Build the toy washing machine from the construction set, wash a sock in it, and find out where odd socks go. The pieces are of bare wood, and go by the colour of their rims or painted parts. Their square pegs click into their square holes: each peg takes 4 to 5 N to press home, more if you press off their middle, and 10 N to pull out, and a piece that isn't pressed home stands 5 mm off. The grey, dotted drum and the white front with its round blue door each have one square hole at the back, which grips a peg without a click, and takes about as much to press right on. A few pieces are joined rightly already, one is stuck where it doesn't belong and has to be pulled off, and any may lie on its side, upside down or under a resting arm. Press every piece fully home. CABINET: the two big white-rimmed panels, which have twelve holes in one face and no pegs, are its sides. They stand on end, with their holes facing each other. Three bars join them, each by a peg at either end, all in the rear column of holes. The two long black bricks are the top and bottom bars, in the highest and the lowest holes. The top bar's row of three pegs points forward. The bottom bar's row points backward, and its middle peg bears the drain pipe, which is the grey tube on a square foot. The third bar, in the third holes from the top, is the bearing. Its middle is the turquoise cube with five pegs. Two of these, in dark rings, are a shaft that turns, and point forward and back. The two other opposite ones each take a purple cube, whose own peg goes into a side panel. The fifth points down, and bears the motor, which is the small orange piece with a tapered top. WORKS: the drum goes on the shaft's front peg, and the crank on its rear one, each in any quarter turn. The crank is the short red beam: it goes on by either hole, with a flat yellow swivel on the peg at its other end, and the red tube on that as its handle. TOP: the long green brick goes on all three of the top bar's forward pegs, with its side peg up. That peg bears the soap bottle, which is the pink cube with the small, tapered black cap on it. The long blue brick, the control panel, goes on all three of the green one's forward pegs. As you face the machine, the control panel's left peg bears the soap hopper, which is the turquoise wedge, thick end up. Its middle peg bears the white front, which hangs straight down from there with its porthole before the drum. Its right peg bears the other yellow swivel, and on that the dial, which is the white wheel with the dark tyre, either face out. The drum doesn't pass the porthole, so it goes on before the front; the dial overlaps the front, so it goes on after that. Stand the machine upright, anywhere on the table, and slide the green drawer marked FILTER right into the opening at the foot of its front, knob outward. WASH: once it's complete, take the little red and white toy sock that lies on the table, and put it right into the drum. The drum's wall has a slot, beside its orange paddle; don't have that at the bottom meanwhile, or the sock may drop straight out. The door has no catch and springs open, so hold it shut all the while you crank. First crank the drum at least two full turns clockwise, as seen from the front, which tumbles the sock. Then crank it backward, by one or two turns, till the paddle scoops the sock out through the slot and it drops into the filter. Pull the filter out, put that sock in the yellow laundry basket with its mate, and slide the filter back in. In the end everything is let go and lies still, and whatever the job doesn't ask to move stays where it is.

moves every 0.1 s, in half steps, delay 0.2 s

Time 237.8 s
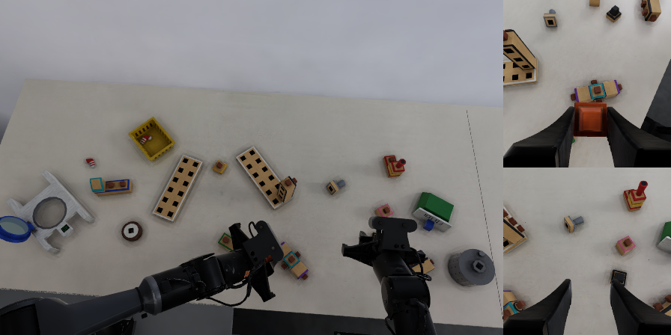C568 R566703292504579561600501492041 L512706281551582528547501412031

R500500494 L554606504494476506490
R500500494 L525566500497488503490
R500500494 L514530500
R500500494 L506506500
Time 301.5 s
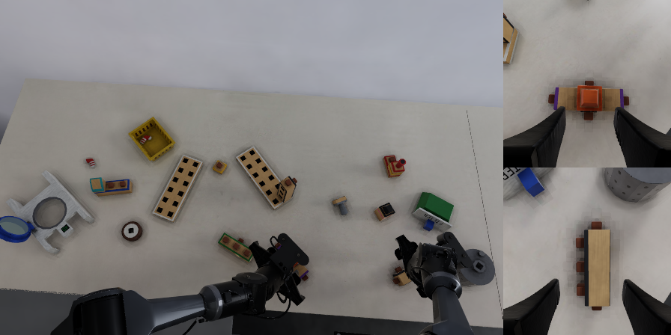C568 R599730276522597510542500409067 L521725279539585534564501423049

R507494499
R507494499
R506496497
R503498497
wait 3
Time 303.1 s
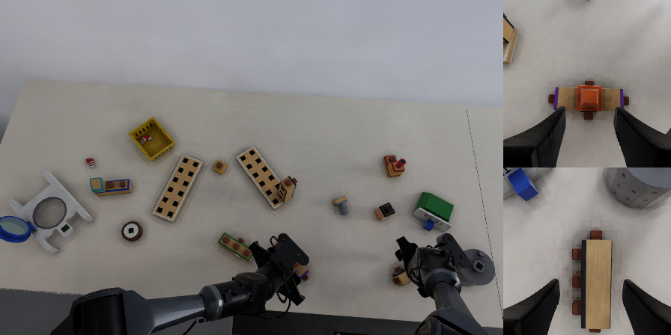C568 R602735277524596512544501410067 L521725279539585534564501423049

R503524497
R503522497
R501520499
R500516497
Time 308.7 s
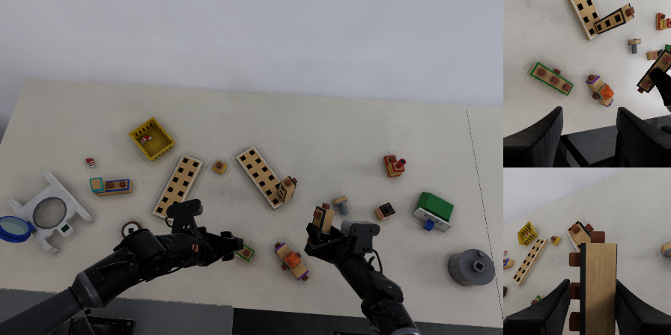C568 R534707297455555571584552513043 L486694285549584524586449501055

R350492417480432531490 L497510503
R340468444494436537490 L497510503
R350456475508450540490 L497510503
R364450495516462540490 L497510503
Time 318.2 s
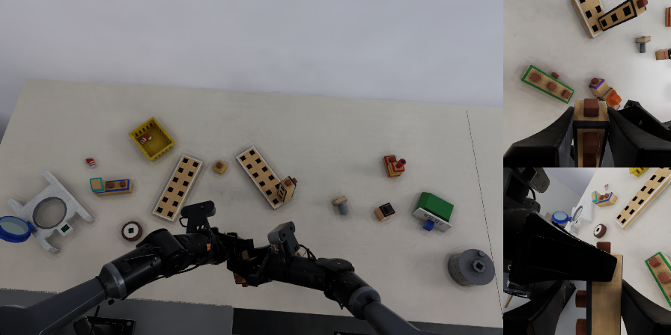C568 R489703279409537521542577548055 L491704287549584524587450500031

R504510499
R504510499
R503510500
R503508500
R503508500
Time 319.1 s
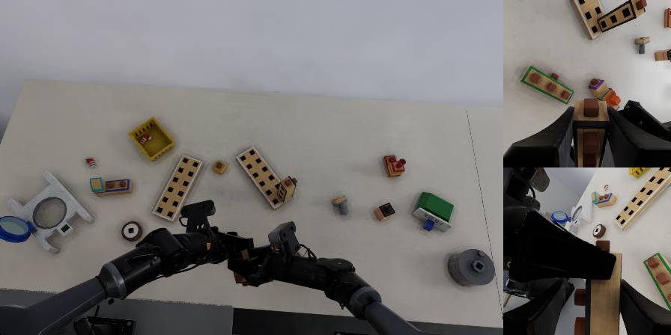C568 R490703279410537522543576549055 L491704287549584524587450500031

R530494488
R530492488
R520496489
R519498490
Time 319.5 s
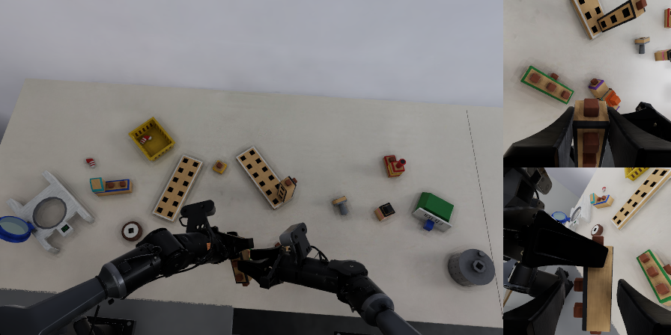C568 R495702278410537523543576549055 L491704287549584524586450500031

R517498492
R519498490
R519498490
R519498490
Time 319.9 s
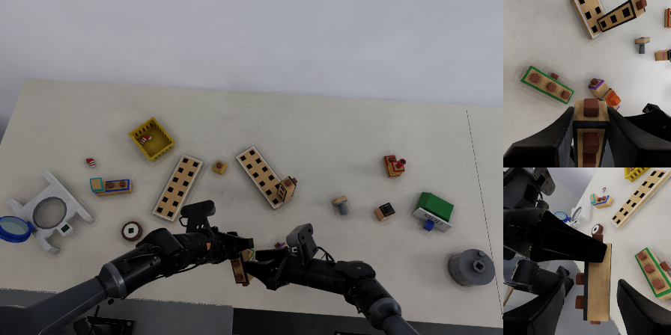C568 R498700277410537522543576549055 L491704287549584524587450500031

R516498490
R511500492
R507502493
R504504496
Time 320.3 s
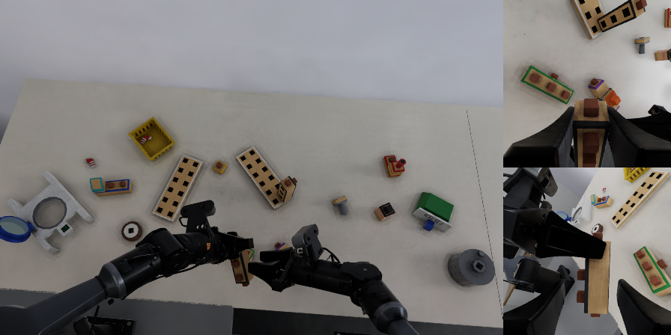C568 R500699277410537522543576549055 L491704287549584524587450500031

R503506494
R504506496
R503504497
R503504497
R501504496
R501504496
R503504497
R503504497
R503504497
R503504497
R501504496
R501504496
R500504497
R501502499
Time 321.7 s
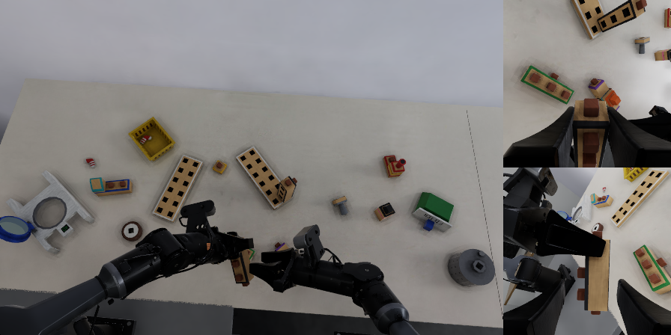C568 R501699276410537522543576549055 L491704287549584524586450500031

hold
L476520512490486504490
L450538523480472508490
L420566524469460514490
L402588517460454519490
L387604501452448522490
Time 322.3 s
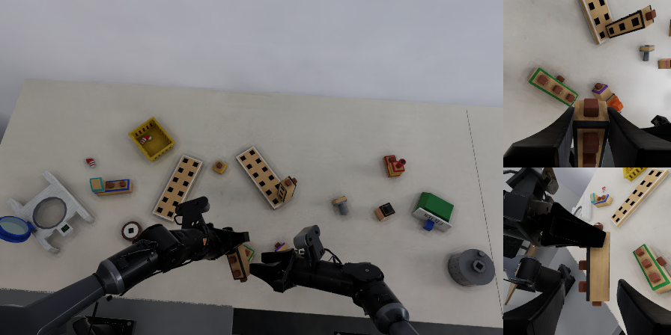C568 R501699276410537522543576548055 L487705290546586524586451511031

L378604493447444523490
L379600478443442522490
L382594467442442520490
L392582455443442516490
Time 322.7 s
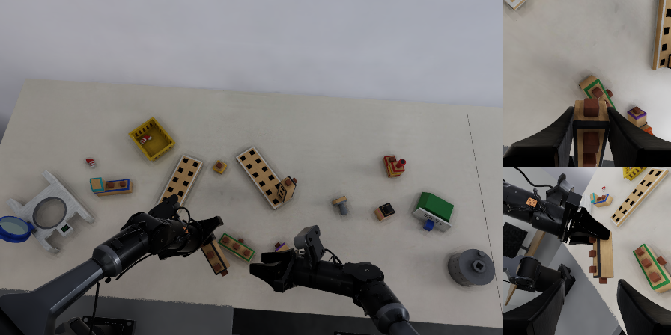C568 R501699276410537522543576548055 L469719292531594514582466546031

L399570445445442515490
L424572448455454511490
L444580454463466508490
L468566467476482504490
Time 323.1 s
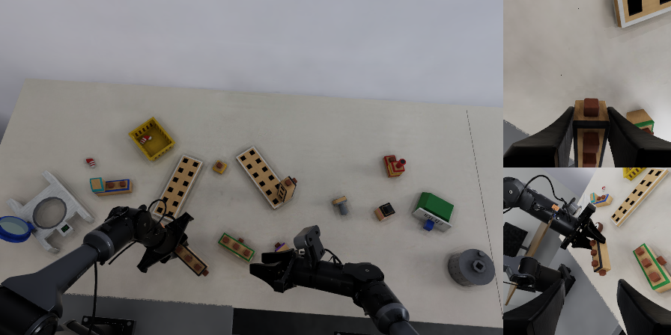C568 R501699276410537522543577548055 L452730288522598496563489577031

L485548481489494503490
L495532489
L495526489
L495520486
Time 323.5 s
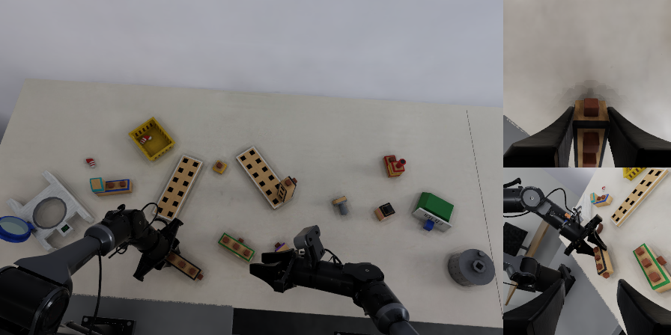C568 R501699276410537522543577548055 L447738284521597488553499585031

L493516484494502503490
L493514484494502503519
L493514484494502503519
L493514484494502503516
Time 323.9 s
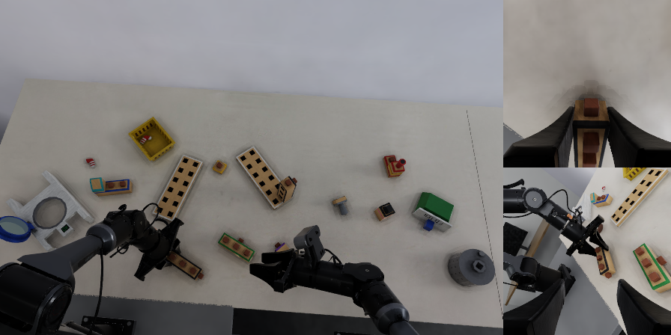C568 R501699276410537522543577548055 L447739285521597489553499585032

L493514484494502503500
L493514484494502503500
L495510486
L496506493
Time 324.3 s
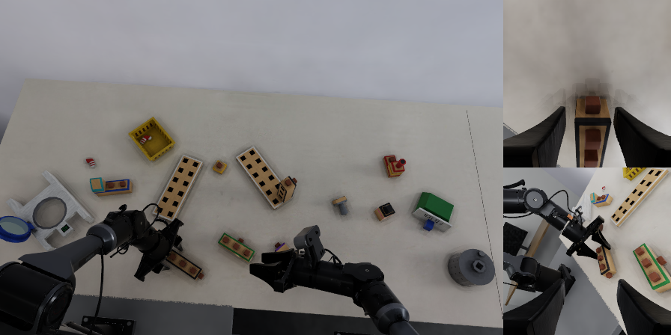C568 R501699276410537522543577548055 L447740284521597488553500585049

L497502497
hold
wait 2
L496466510500502500518
L491430520500500500518
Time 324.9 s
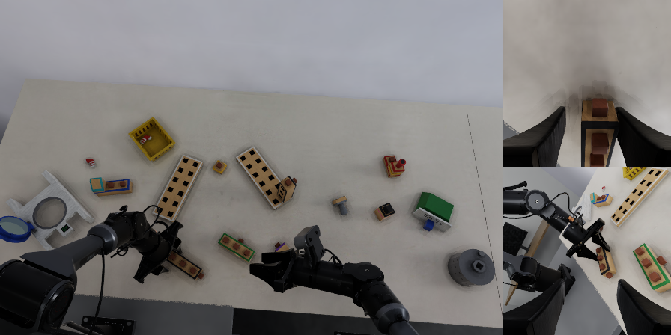C568 R501699276410537522543577548055 L447741283520597486553501585049

L508394548513502496509
L524376571526500492500
L575404575521498490500
L618434567511496492500
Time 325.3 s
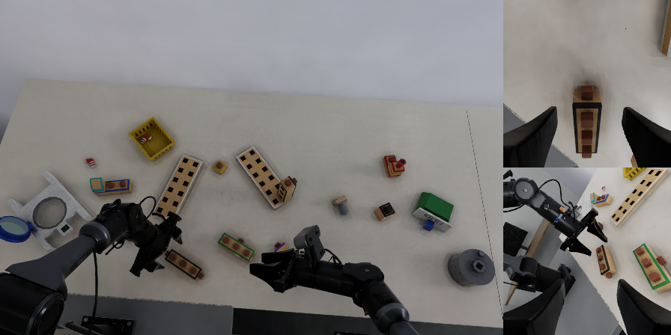C568 R501699276410537522543577548055 L447731288521597489554497584066

L654468540500496494500
L665488521493496496500
L660504495489496497500
L652512481487496498500
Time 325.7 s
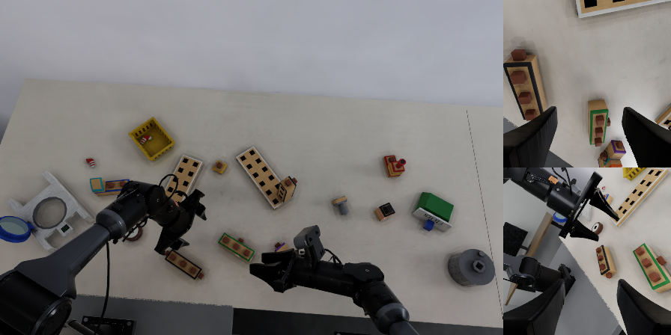C568 R501699276410537522543577548055 L466721299526596497553488584066

L590534466483494505500
L535556455479496512500
L502542465483496511500
L495520480490498507500
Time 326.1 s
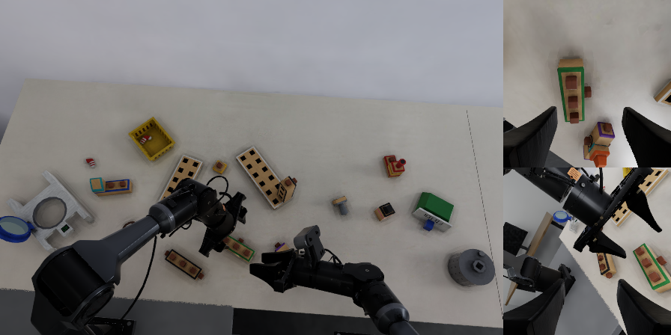C568 R501699276410537522543577548055 L488725296525596491553494585066

L499502490
L500498492
L500498492
L500498492
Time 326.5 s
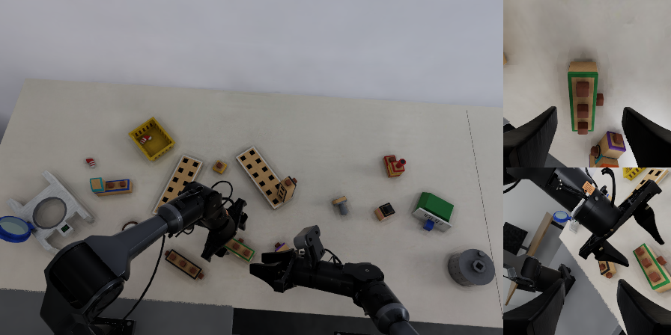C568 R501699276410537522543577548055 L487729294522597487552500585066

L500498492
L500498492
L502498493
L501498496
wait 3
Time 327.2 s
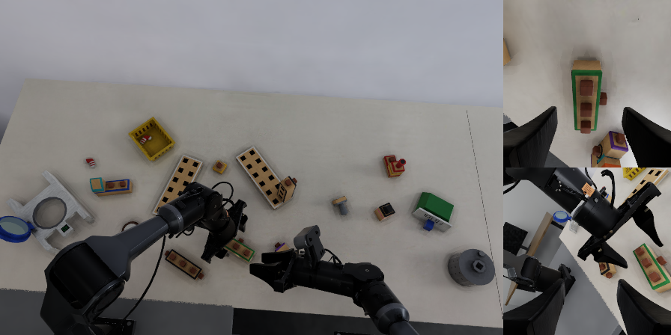C568 R501699276410537522543577548055 L487729293521597486552501585066

L506516500
L510532499
L511536500503498500500
L513536502
L511530503
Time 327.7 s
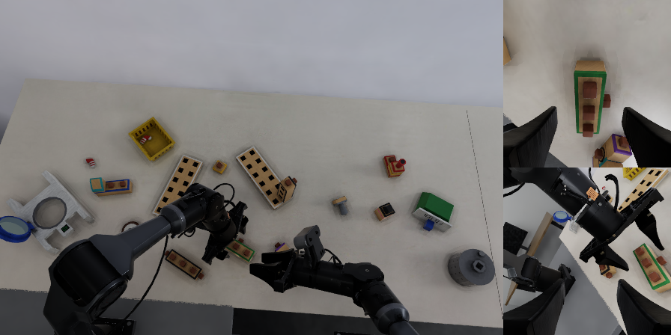C568 R501699276410537522543577548055 L487732292520597484552503585066

L508524503
L506520503
L506518503
L506520503
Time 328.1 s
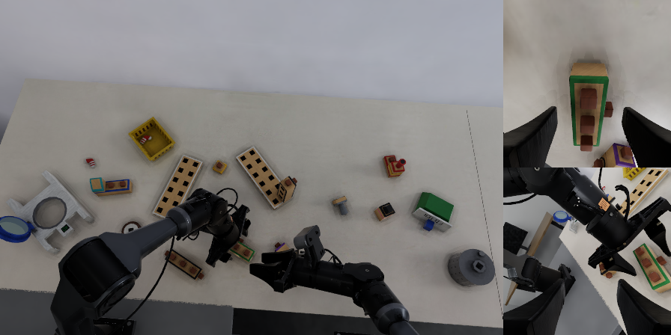C568 R501699276410537522543577548055 L489737292520597486551502586066

L506518503
L506516503
L506514503
L503510503
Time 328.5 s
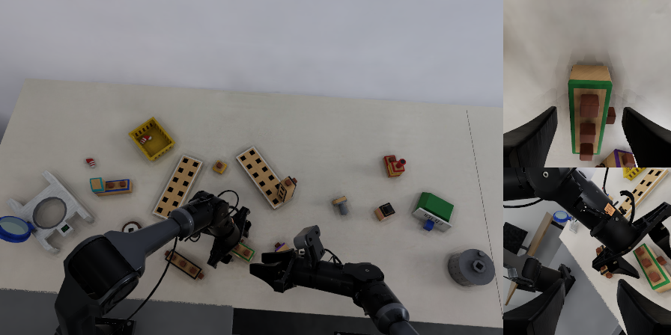C568 R501699276410537522543577548055 L489739291520597485551502586066

L503508503
L501504504
L501504504
L501504504
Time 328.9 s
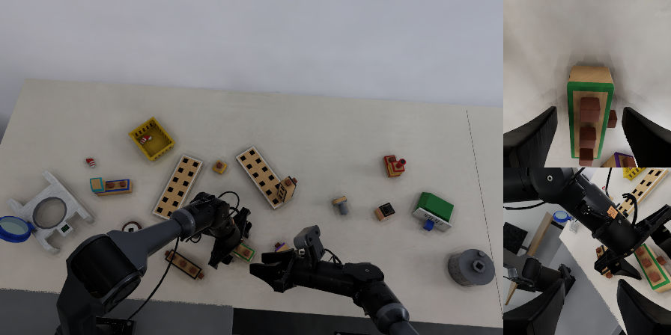C568 R501699276410537522543577548055 L489740291520597485550502586066

L501502504
L501502504
L501504504
L501504504
L501502504
L501502504
L501502504
L501502504
L501502504
L501502504
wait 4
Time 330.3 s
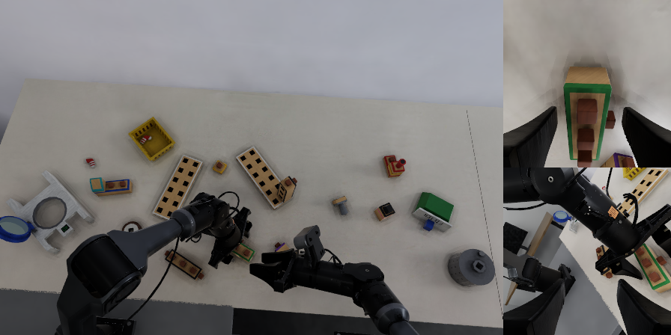C568 R501699276410537522543577548055 L490741292521597486551501586066

L500502500500502500460
L500502500500500500460
L500500500500500500460
L500500500500500500460
L500500500500500500460
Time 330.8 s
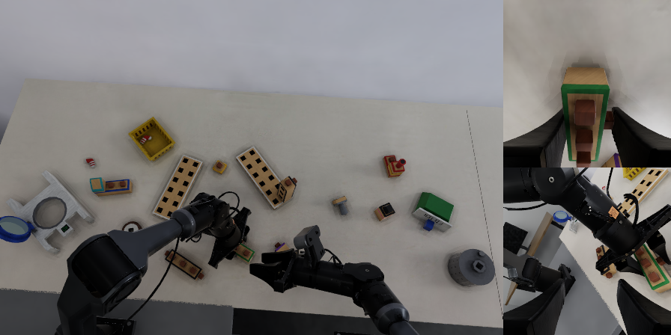C568 R501699276410537522543577548055 L490741292521597486551501586042

L500500500500500500460
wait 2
L494472503
L489444505
L463434502
L441434499
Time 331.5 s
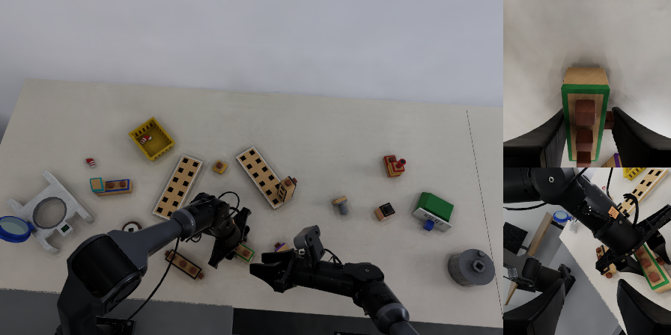C568 R501699276410537522543577548055 L489740291521597486552501586043

L431448498
L422458486
L420460480
L414460477501504501490
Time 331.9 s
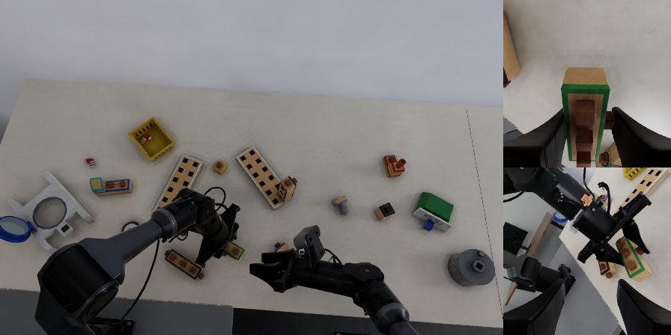C568 R501699276410537522543577548055 L482731291522597487551501586043

L437470483
L439476481
L442478478
L442478475
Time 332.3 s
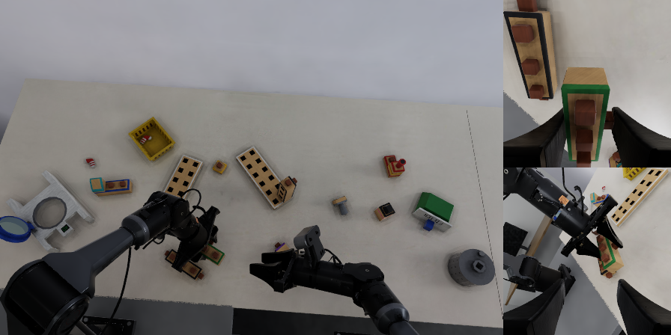C568 R501699276410537522543577548055 L470727288522597487551500586043

L448480478
L455484482500504503490
L469488488
L476496490
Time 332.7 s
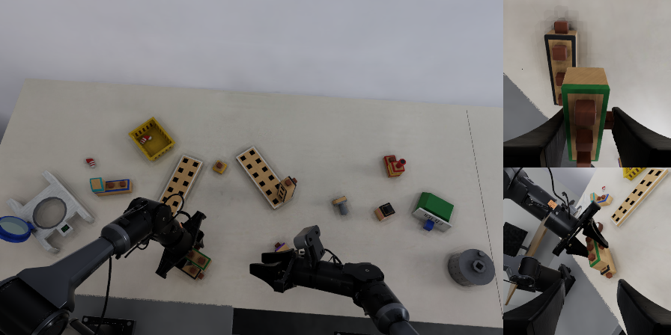C568 R501699276410537522543577548055 L463724284522597487552500586043

L480502491
L480504491
L482504495
L484504498
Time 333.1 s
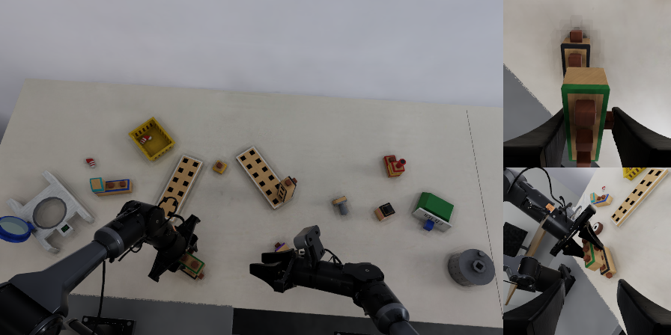C568 R501699276410537522543577548055 L459725282520597485553502585043

L486504500
L489504500506500497490
L493500501
L496496504
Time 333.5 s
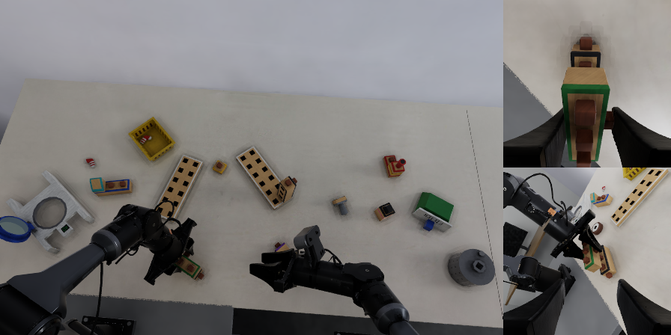C568 R501699276410537522543577548055 L457727281520597485554503584043

L500492506
L500492506
L500492506
L500492506
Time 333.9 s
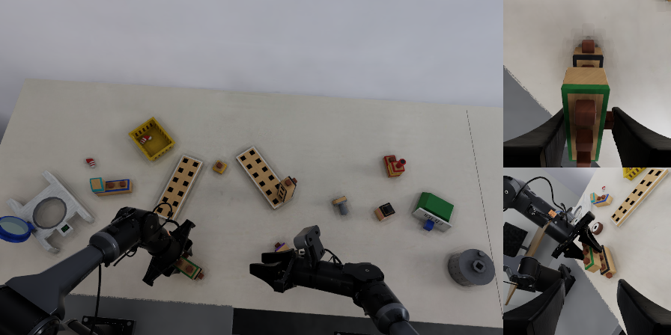C568 R501699276410537522543577548055 L456727280520597485554501584043

L500492506
L500492506
L500492506
L500494506
L500496503
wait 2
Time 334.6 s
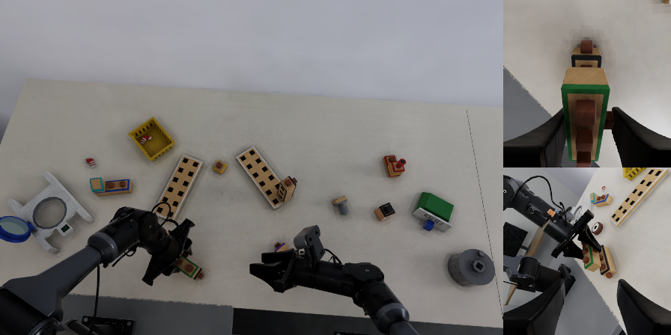C568 R501699276410537522543577548055 L456727281521597487553500585043

L501504501497498500490
L501510504
L501510504
L501514501496500501490
L500516500
L500516500
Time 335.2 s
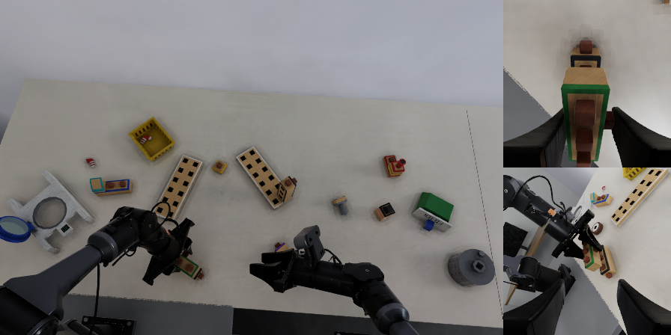C568 R501699276410537522543577548055 L456727281521597486553500585043

L500514500
L499510499
L497510497
L499510496
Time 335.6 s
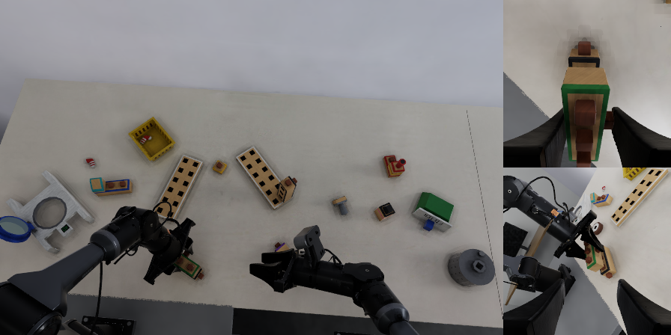C568 R501699276410537522543577548055 L456728281521597486553501585043

L499510496
L499508496
L499508496
L497508494
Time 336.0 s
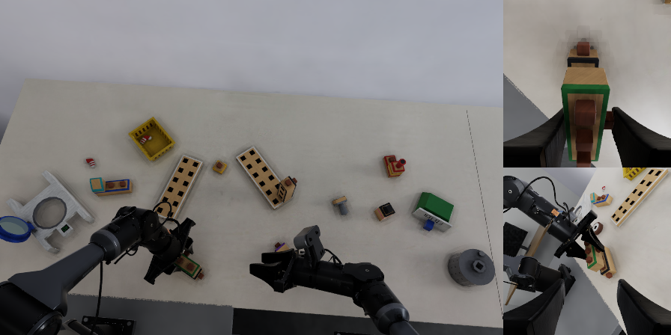C568 R501699276410537522543577548055 L456728282521597486553500585043

L497508494
L499508496
L499508496
L499508496
L499508496
L499508496
L499508496
L497506497
L499504499
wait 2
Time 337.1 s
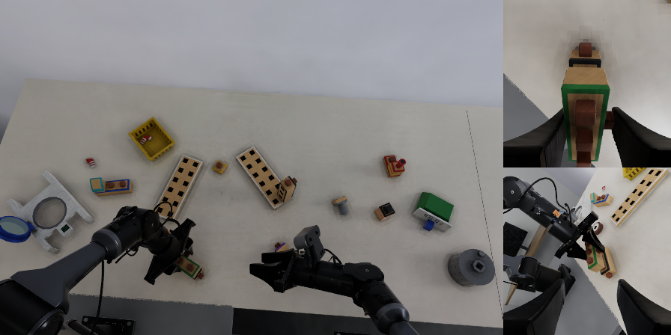C568 R501699276410537522543577548055 L456729281521597485553502585043

hold
L500502497501500501490
L500502494
L499502496
L500502497
hold
L501502499
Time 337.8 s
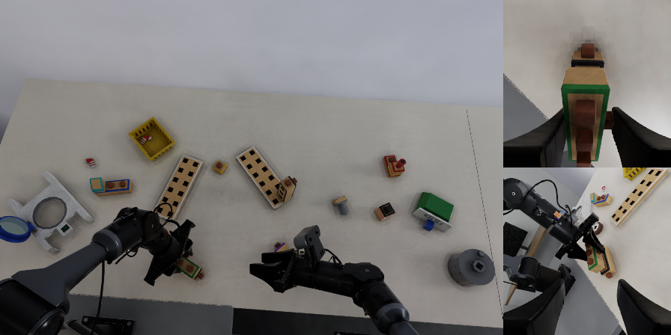C568 R501699276410537522543577548055 L456730281521597485553502585043

hold
L501504499
L500506497
L500506497
L500508497
L500510497
L501506496
L501502496
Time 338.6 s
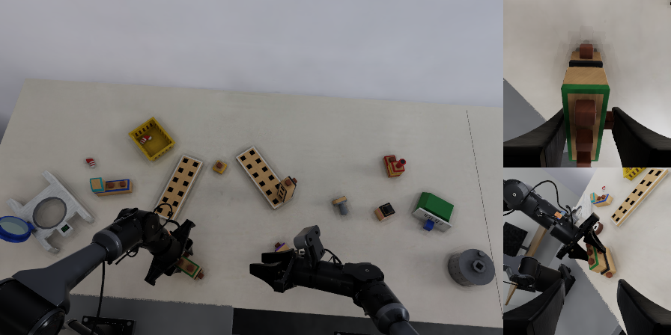C568 R501699276410537522543577548055 L456731281521597486552501585043

hold
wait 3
L494512491497502503490
L488522484494504506490
L487520487494502506490
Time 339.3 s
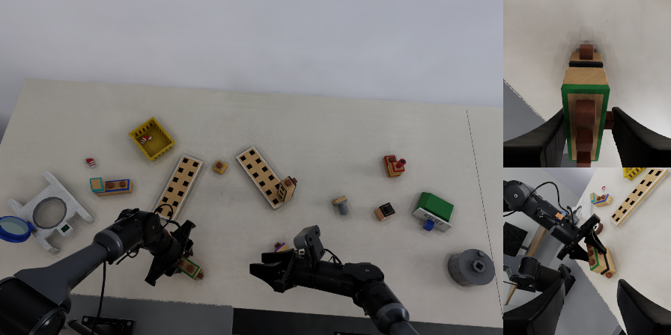C568 R501699276410537522543577548055 L456731281520597486552501585043

L483526483493502507490
L481532477490504510490
L476538473490504510490
L479534476490504510490
L478534474490504510490
